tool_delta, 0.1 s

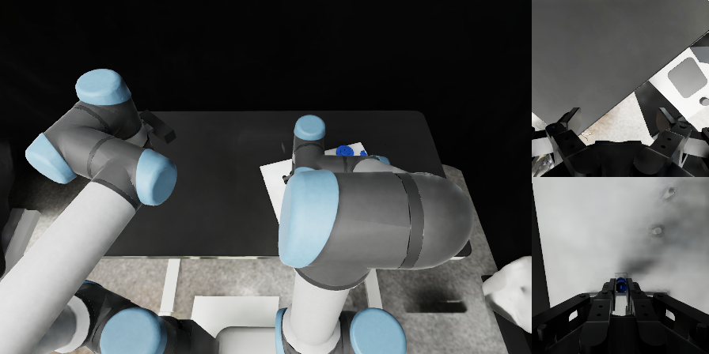R 103 896 538, 0 100 0, 96 0 28, 12. L -284 654 407, -2 100 -4, 75 -1 -66, 85. Camera 942, -1 84 54, 100 1 0

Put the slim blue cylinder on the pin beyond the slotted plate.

R500500500500500500491 L500500500
